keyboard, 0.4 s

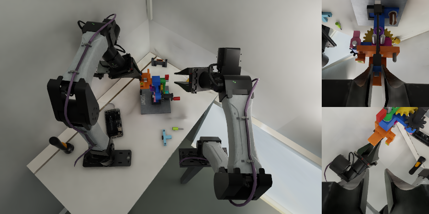R 70 556 412, -56 61 56, -1 68 -74, 26. L -88 630 477, 35 94 0, -5 2 100, 13. Camera 837, 1 88 47, 100 -1 0

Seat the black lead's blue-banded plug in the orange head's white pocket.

L> x13
